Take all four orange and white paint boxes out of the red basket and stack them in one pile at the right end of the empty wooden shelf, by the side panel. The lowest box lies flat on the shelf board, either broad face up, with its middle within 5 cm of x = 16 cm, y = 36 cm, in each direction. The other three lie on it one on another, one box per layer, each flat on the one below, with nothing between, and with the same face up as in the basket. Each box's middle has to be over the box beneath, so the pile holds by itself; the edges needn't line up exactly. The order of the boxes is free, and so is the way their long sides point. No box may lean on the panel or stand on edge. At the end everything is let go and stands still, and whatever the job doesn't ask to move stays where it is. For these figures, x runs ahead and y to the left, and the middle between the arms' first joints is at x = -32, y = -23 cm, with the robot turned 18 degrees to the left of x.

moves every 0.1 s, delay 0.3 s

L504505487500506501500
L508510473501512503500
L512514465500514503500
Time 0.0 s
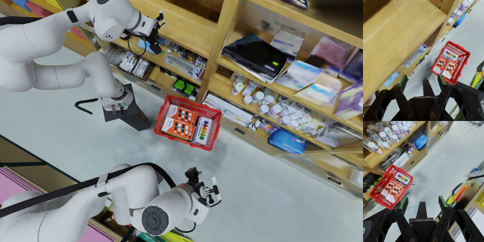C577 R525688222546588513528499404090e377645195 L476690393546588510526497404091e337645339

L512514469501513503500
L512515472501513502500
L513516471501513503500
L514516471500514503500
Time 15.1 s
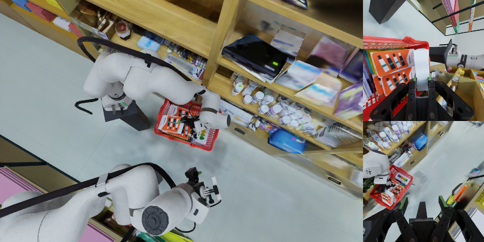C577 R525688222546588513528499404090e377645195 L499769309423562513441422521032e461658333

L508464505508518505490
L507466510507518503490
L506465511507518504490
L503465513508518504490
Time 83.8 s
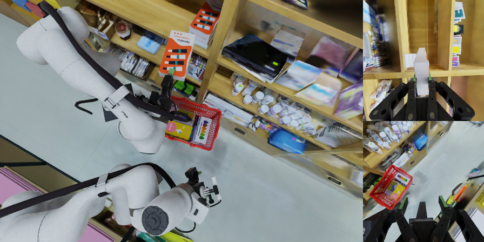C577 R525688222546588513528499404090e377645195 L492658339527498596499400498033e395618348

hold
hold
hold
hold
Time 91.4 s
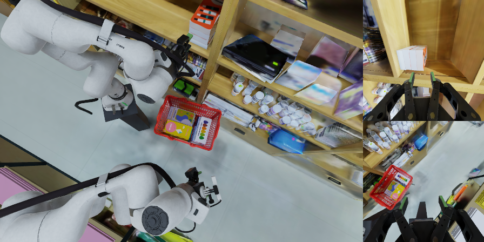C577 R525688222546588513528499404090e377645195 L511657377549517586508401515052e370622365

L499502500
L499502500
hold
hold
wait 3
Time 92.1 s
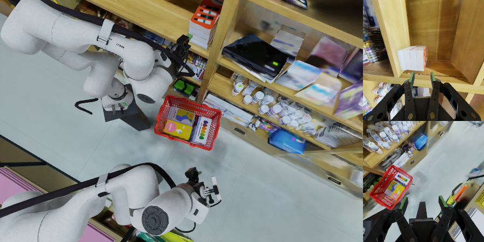C577 R525688222546588513528499404090e377645195 L511658377548518586509402515052e370622365

hold
hold
hold
hold
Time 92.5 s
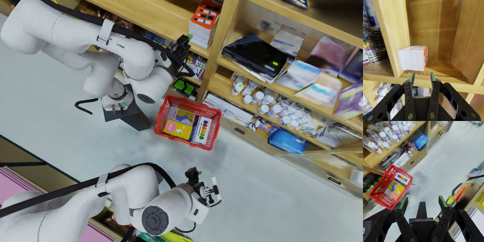C577 R525688222546588513528499404090e377645195 L511658377548518586509402515052e370622365

hold
hold
hold
hold
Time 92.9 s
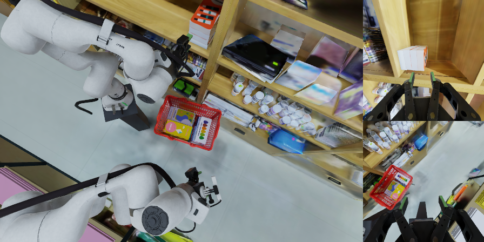C577 R525688222546588513528499404090e377645195 L511658377548518586509402516052e370622365

done
